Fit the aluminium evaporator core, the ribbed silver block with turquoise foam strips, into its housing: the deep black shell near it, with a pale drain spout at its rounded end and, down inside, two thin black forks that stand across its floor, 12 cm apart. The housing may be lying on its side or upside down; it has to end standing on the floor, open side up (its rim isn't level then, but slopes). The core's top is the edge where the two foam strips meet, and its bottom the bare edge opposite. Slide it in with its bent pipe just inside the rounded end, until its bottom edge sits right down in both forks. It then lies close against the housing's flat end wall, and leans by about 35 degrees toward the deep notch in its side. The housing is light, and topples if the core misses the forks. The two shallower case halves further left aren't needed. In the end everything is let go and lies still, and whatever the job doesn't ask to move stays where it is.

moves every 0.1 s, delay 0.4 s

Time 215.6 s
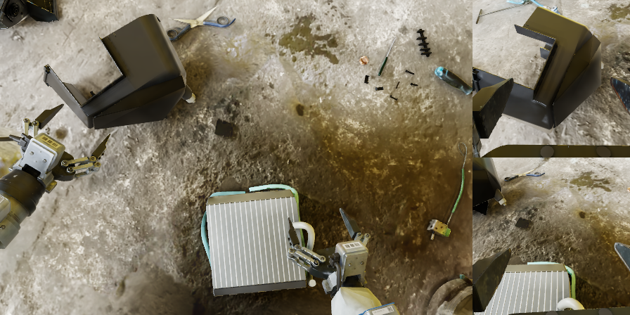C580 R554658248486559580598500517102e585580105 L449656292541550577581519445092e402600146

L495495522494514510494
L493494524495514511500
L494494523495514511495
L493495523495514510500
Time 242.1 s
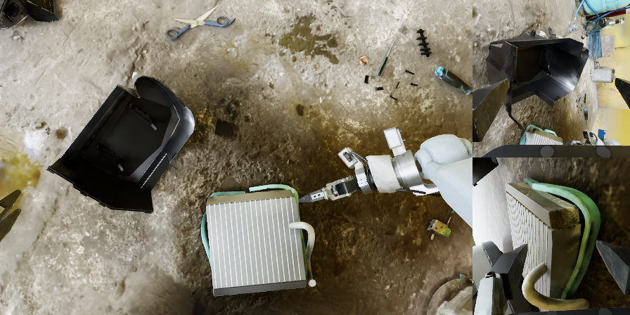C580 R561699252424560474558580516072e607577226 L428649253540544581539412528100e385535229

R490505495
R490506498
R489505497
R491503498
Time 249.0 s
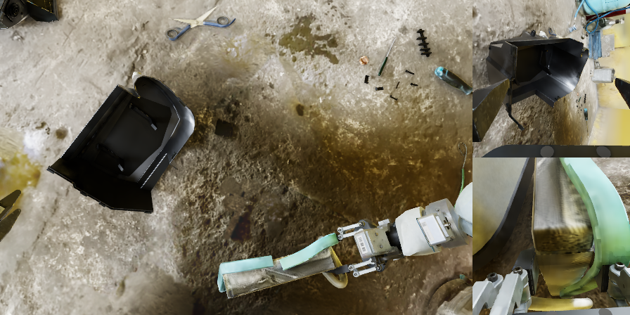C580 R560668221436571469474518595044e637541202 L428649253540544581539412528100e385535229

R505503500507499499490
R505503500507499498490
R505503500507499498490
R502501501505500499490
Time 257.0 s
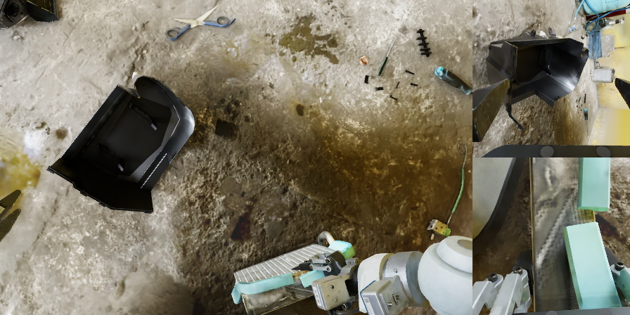C580 R550665212455588483469503595044e640538193 L428649253540544581539412528100e385535229

R466483513508491503490
R466484513507491503490
R465486515507491503490e491511525
R464486516508491503490e490512525
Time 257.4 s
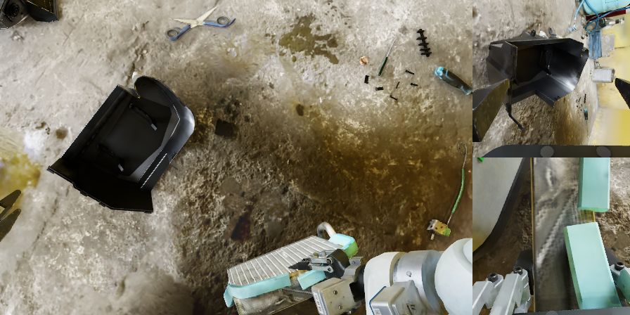C580 R540652217454588487462494592044e640536191 L428649253540544581539412528100e385535229

R463486515508491503490
R463485513508491503490
R464485515508491503490
R464485517508491503490
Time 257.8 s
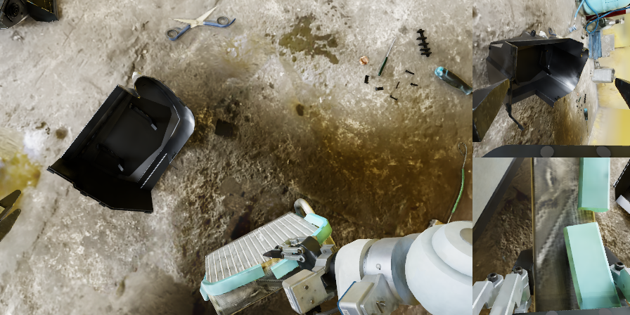C580 R528648224454588490452484586044e637539202 L428649253540544581539412528100e385535229

R464486518509491503490
R465486519509492503490
R465485518508492503490e481508524
R465485519508491503490e480508523
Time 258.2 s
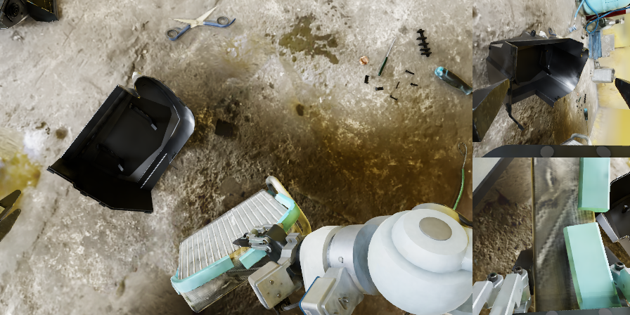C580 R515644230453588493442476578044e631542214 L428649253540544581539412528100e385535229

R465485519509491503490
R465486518509491503490
R465485518508492503490
R467485518508493503490
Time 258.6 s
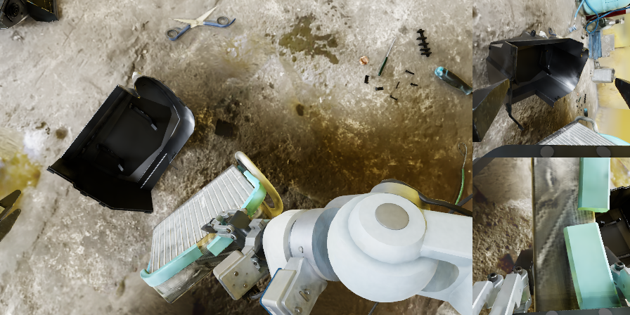C580 R502640237452588497434467568044e623544226 L428649253540544581539412528100e385535229

R477488513506495503490
R481489510505495502490
R482490510505495502490
R481489511505496502490e489503508
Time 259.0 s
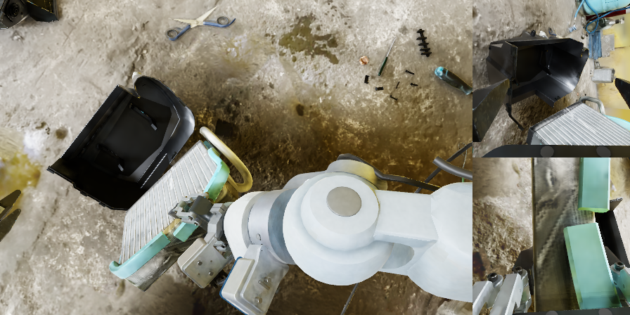C580 R490637244450587500428459556044e614545235 L428649253540544581539412528100e385535229

R484490510504497502490e492504506
R485491507503497502490
R487491505503497502490
R489491506503498502490
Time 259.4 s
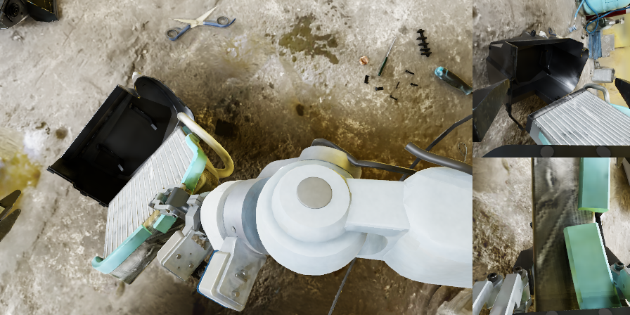C580 R485635247450586502426456550044e609545239 L428649253540544581539412528100e385535229

R489491507504498502490
R489491507504497502490
R489490506503498502490
R492491505502499502490
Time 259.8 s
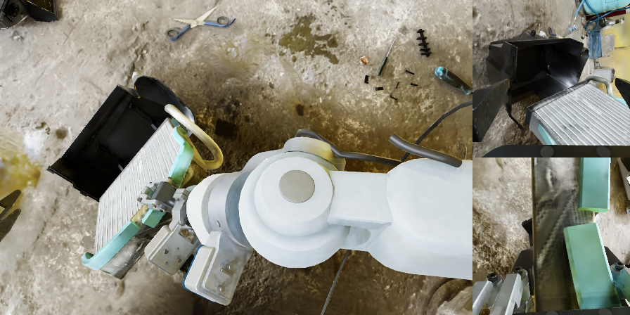C580 R481635248449586502425454547044e607546241 L428649253540544581539412528100e385535229

R494492504
R495493503
R495493503
R495493502
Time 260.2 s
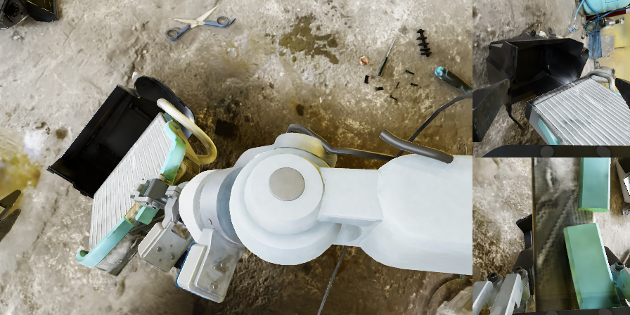C580 R479634250449586503424453545044e605546242 L428649253540544581539412528100e385535229

R496494502
R497496501
R498498500
hold
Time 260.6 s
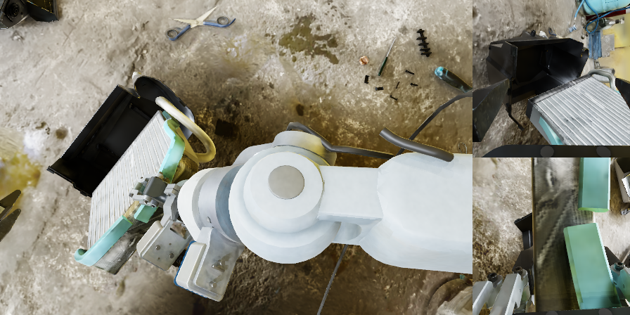C580 R479633250448586504424452544044e605545242 L428649253540544581539412528100e385535229

hold
hold
hold
R496512506
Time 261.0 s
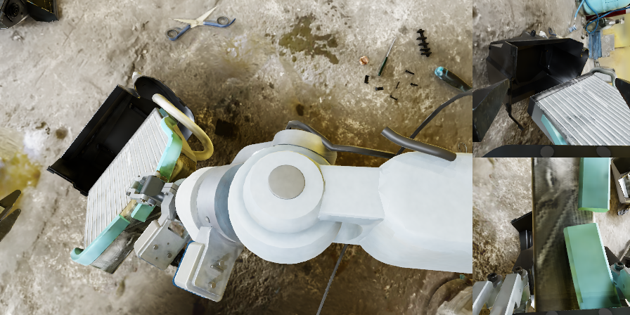C580 R478632250448585504424452544044e604546243 L428649253540544581539412528100e385535229

R492525511500498500490
R493535515
R496537517
R499524512
R498523511e493515500
R495528512e489518501
R495528513
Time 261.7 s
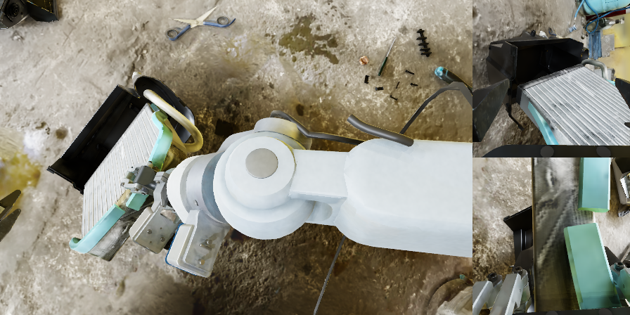C580 R474642256447585503424451541044e600550245 L428649253540544581539412528100e385535229

R496523513
R497521510
R497520508
R500514504
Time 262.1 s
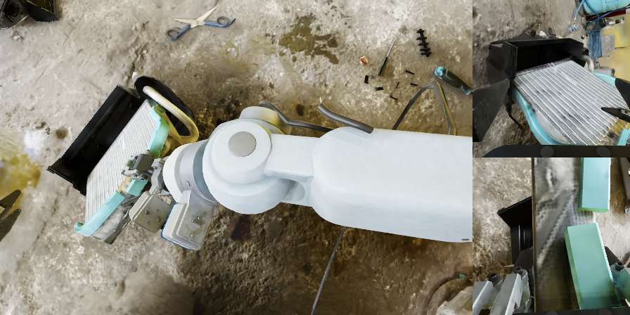C580 R472651261447585503424451542044e596555246 L428649253540544581539412528100e385535229

R500511504
R499511504
R499509502
R501509501
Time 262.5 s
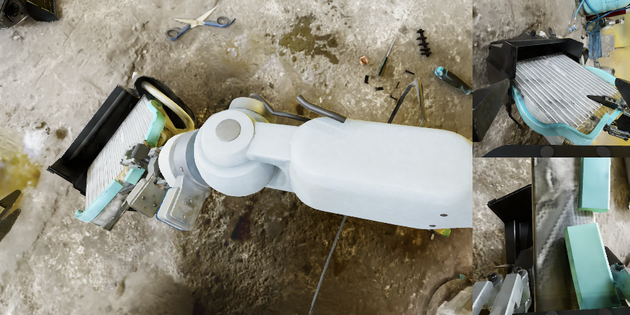C580 R470657265447585503424451542044e592558246 L428649253540544581539412528100e385535229

R500509501
R499509502
R500509502
R500509502
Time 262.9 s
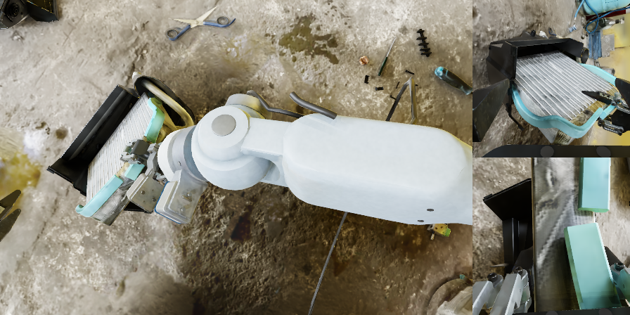C580 R469660267447585503424451542044e590560247 L428649253540544581539412528100e385535229

R500508502
R500507501
R501506501
R502505500
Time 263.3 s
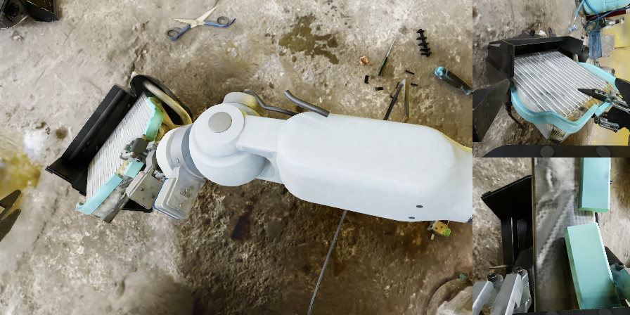C580 R469662268447585503424451542044e589561247 L428649253540544581539412528100e385535229

R503505500
R503505500
R503505500
R503505500
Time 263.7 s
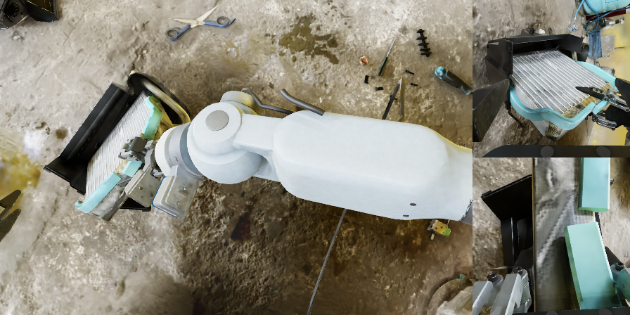C580 R468663268447585503424451542044e588561247 L428649253540544581539412528100e385535229

R503505500
R503505500
R503504500500501499519
R503504500500501499519
R504505500500501499517
R506507497499500498506
R505506497
R504504498
R502503498
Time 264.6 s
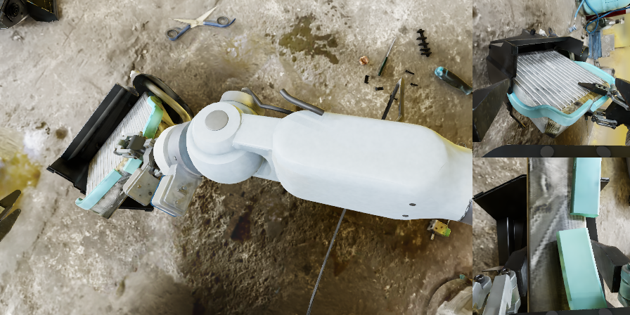C580 R467662269446584504424450542061e588561247 L428649253540544581539412528100e385535229

R502502498
R501501499500500500523
R501501500500500500523
R500501500500500500516
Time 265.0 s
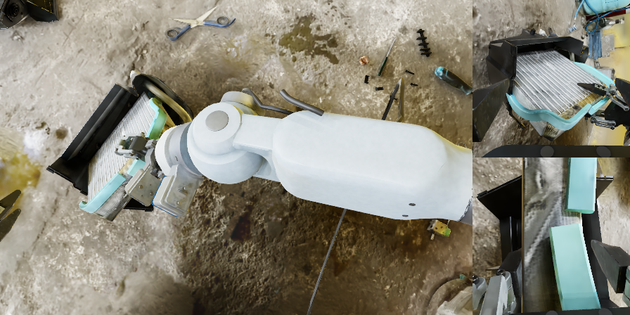C580 R468663269447585504424451542062e588561247 L428649253540544581539412528100e385535229

R500500500500500500505
hold
hold
hold
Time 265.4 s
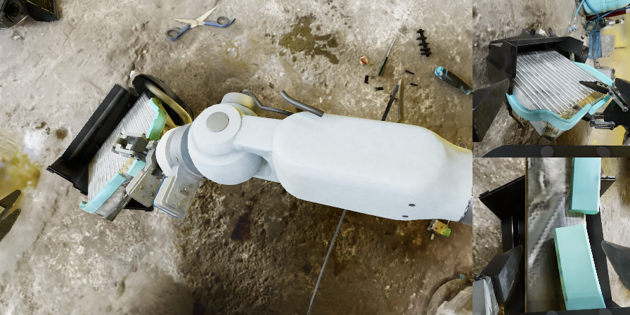C580 R468664268447585504424451542085e588561247 L428649253540544581539412528100e385535229

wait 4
R507488500
R515476499
R518468501500500501506
R517466500500500501506
R520461499501500500514
R522456498501500500511
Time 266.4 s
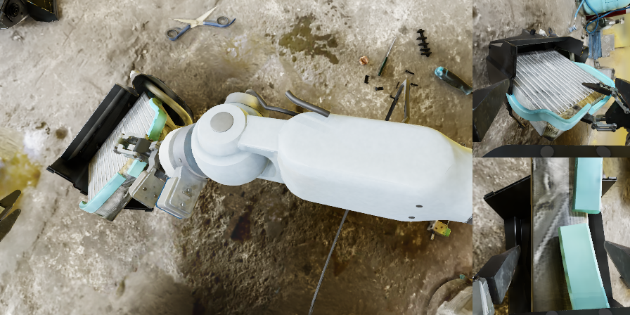C580 R472660268448585503424452543085e592559246 L428649253540544581539412528100e385535229

R513471500501499501507e519490491
R502489500e507501495
R498499498
hold
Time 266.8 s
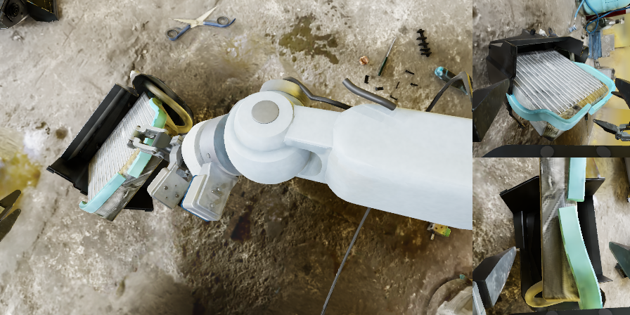C580 R481645267448585504424452543099e601552244 L428649253540544581539412528100e385535229

hold
hold
hold
hold
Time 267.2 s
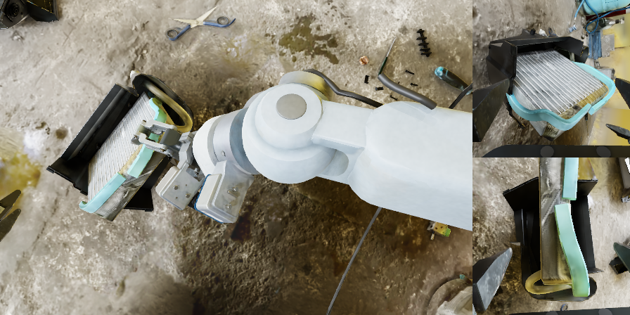C580 R482643268447585504424451542101e604550242 L428649253540544581539412528100e385535229

hold
hold
hold
hold
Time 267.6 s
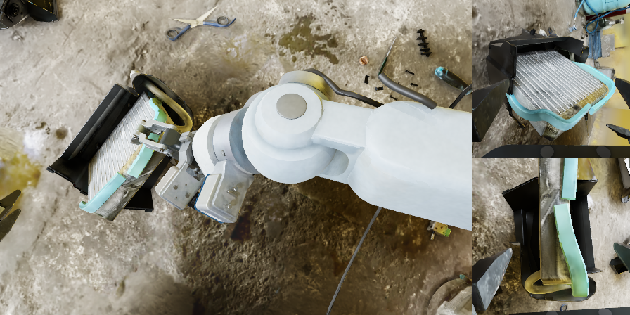C580 R482643268447585504424451542101e604550242 L428649253540544581539412528100e385535229

hold
hold
hold
hold
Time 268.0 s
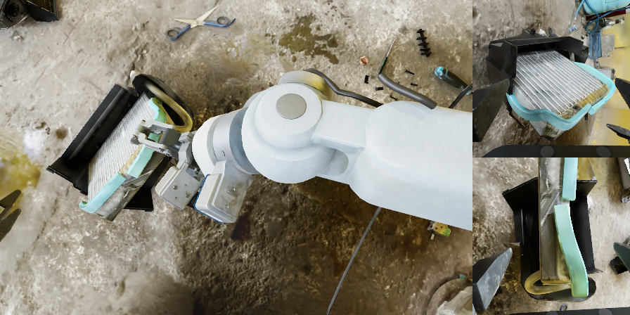C580 R482643268447585504424451542101e604550242 L428649253540544581539412528100e385535229

hold
hold
hold
hold
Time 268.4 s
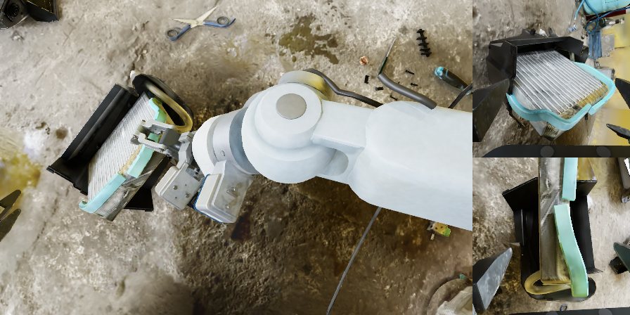C580 R482643268447585504424451542101e604550242 L428649253540544581539412528100e385535229

done
